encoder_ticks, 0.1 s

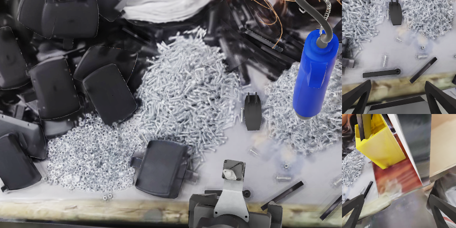R joints -8 -7 -10 -114 -8 -17 70, 441 -238 65, 77 0 -63, -33 -86 -39, 99. L joints 40 -15 -63 99 33 58 -71, 477 26 43, 55 -16 -82, -14 -98 10, 80. Camera 306 11 1139, 27 11 -96, 3 -99 -10
1961,1966,1939,747,1961,1857,2844,99,2508,1875,1330,3175,2426,2711,1239,80

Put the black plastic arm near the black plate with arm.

1965,1967,1938,748,1958,1858,2839,99,2517,1861,1380,3218,2512,2650,1218,81
